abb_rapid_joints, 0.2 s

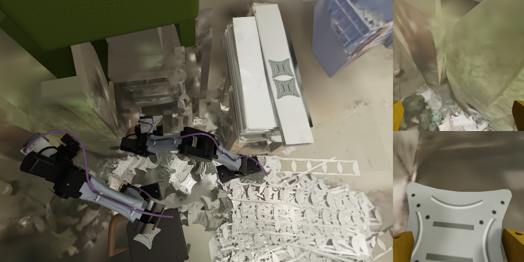R joints 66 127 90 -37 55 71, 307 116 760, 81 -18 -55, -22 -97 -1, 73. L joints 50 51 66 -46 16 10, 211 433 1016, 73 45 -50, 52 -85 -1, 93. Camera -92 -11 1748, 30 -8 -95, -26 -97 0
T_ROB_R: MoveAbsJ [66.4,127.1,90.3,-37.1,54.8,71.1], vmax, fine, tool0;
T_ROB_R: g_MoveTo 73.1;
T_ROB_L: MoveAbsJ [50.3,51.3,65.8,-46.1,15.7,10.1], vmax, fine, tool0;
T_ROB_L: g_MoveTo 93.0;

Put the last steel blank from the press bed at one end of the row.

T_ROB_R: MoveAbsJ [66.4,123.1,90.2,-37.5,54.7,70.5], vmax, fine, tool0;
T_ROB_R: g_MoveTo 72.2;
